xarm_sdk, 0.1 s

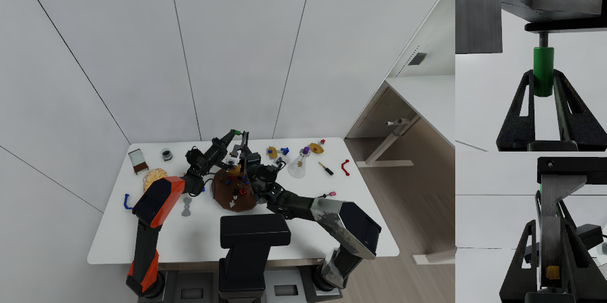R 364 -44 276, 98 21 0, 0 0 -100, 19. L 454 -4 271, 65 -69 33, 35 -11 -93, 16. Camera -75 21 831, 62 0 -79, -3 -100 -2
right.set_servo_cartesian([364.5, -44.2, 275.7, -90.2, 0.3, -77.8])
right.set_gripper_position(176)
left.set_servo_cartesian([453.7, -4.1, 271.2, -70.8, 9.6, -133.5])
left.set_gripper_position(144)

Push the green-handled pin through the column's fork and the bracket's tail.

right.set_servo_cartesian([364.5, -44.2, 275.8, -90.2, 0.3, -77.8])
right.set_gripper_position(166)
left.set_servo_cartesian([450.9, -11.1, 269.0, -70.8, 9.4, -134.2])
left.set_gripper_position(0)
